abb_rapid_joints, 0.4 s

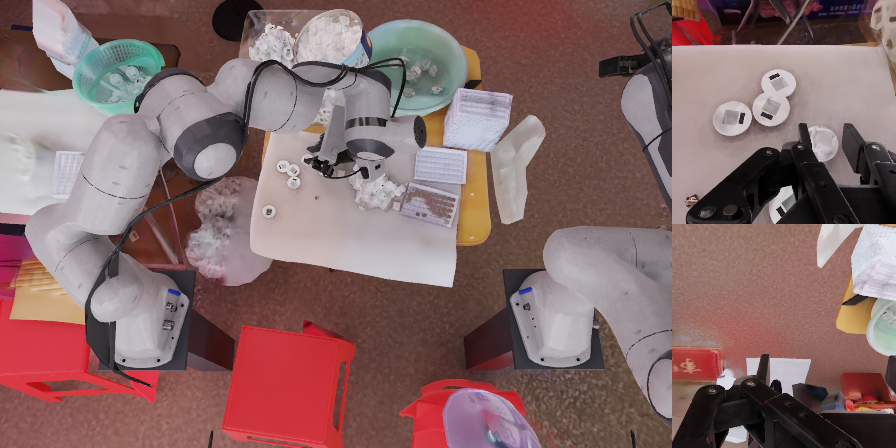R joints -3 -62 -8 -160 -2 127 -10, 352 -524 396, 48 2 -88, -3 100 1, 87. L joints -44 47 -19 -94 43 92 17, 374 96 35, 20 73 -65, 97 -23 4, 31. Camera -265 11 1217, 36 2 -93, 0 -100 -2
T_ROB_R: MoveAbsJ [-3.3,-62.4,-7.5,-160.0,-2.3,126.7,-10.0], vmax, fine, tool0;
T_ROB_R: g_MoveTo 87.1;
T_ROB_L: MoveAbsJ [-44.2,46.6,-19.4,-93.7,43.4,92.3,16.9], vmax, fine, tool0;
T_ROB_L: g_MoveTo 30.9;

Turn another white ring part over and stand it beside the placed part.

T_ROB_L: MoveAbsJ [-44.3,48.2,-19.2,-92.2,43.7,90.9,19.2], vmax, fine, tool0;
T_ROB_L: g_MoveTo 30.6;
